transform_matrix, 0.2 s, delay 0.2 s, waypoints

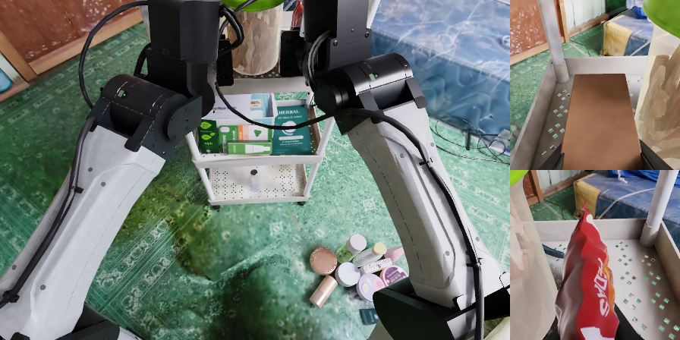R 498 -76 615, 93 6 -36, 7 -100 0, 17. L 466 99 622, 95 10 -31, 10 -99 -1, 40. Camera 54 -1 900, 52 1 -85, 2 -100 -1
right matrix: 0.356 0.068 0.932 0.498 0.023 -0.998 0.064 -0.076 0.934 -0.001 -0.356 0.615; gripper: 0.017
left matrix: 0.307 0.104 0.946 0.466 0.024 -0.995 0.102 0.099 0.951 -0.009 -0.308 0.622; gripper: 0.040

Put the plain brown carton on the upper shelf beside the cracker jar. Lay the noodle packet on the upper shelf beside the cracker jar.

right matrix: 0.371 0.077 0.925 0.504 0.030 -0.997 0.071 -0.072 0.928 0.001 -0.372 0.605; gripper: 0.011
left matrix: 0.320 0.087 0.943 0.473 0.027 -0.996 0.083 0.097 0.947 -0.001 -0.321 0.615; gripper: 0.035
